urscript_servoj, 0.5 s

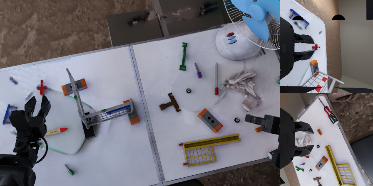R joints -39 -107 90 -123 56 -3 28, 262 -475 63, 36 -8 -93, 48 87 11, 58. L joints -27 47 -52 -77 58 3 11, 609 271 42, 85 -17 -50, -20 -98 0, 31. Camera 150 21 1112, 32 -11 -94, -33 -94 0
servoj([-0.6797, -1.8698, 1.5727, -2.1456, 0.9807, -0.0588, 0.4856]) # right
rq_move(119) # right
servoj([-0.4638, 0.8229, -0.9047, -1.3451, 1.0061, 0.0445, 0.1930]) # left
rq_move(181) # left

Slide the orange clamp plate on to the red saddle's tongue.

servoj([-0.6013, -1.9184, 1.6602, -2.1205, 1.3512, 0.0006, 0.2891]) # right
rq_move(117) # right
rq_move(180) # left
